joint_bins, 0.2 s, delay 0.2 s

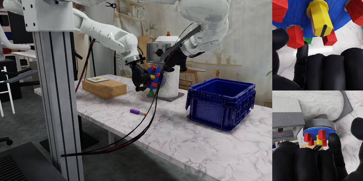R joints -24 -25 6 -90 -118 -10 -54, 484 -202 209, 58 4 -82, 5 -100 -1, 27, tips -16 -138 197, -5 -168 191, -30 -138 94, -13 -136 83, 2 -128 80. L joints 14 -70 15 -85 134 -42 27, 481 -7 111, 81 26 -52, -21 -70 -68, 25, tips -32 150 185, -21 172 181, -29 139 86, -18 136 76, 1 130 70. Camera -291 -662 371, 70 65 -29, 68 -73 0

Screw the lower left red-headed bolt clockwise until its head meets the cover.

128 128 128 128 128 128 128 85 128 128 128 128 128 128 128 128 128 128 128 128 128 128 128 128 131 127 119 126 123 123 79 128 128 128 128 128 128 128 128 128 128 128 128 128 128 128
